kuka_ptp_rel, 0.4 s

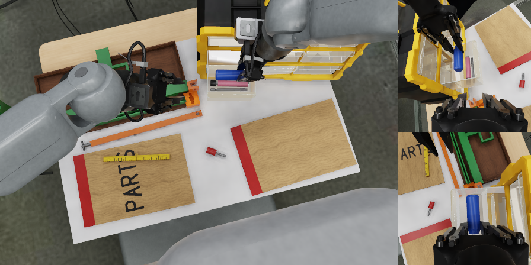R joints 60 61 -134 105 86 -16 -17, 431 -178 225, 6 21 -98, 96 -27 0, 24. L joints 1 -49 52 -107 -4 29 45, 418 -37 263, 15 -55 -82, -88 31 -37, 31. Camera 120 1 1197, 20 -5 -98, -25 -97 0

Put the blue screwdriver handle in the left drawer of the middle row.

R: PTP_REL {A1 -1.50, A2 0.15, A3 0.10, A4 -0.33, A5 -0.09, A6 0.54, A7 1.01}
R: GRIP(0.0)
L: PTP_REL {A1 1.72, A2 3.37, A3 1.09, A4 0.91, A5 -0.24, A6 -2.29, A7 0.18}
L: GRIP(29.4)
